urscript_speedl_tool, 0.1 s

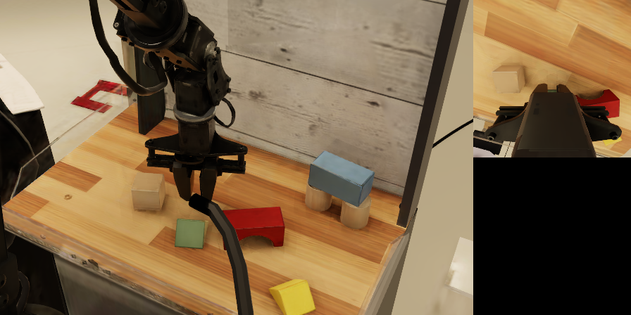R -41 418 480, -1 100 1, 99 1 -11, 10. Camera 456, 0 62 79, 100 0 0

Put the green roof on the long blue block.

speedl(in_tool([0.003, -0.001, 0.041, -0.03, 0.03, -0.14]), a=5)
rq_move(203)
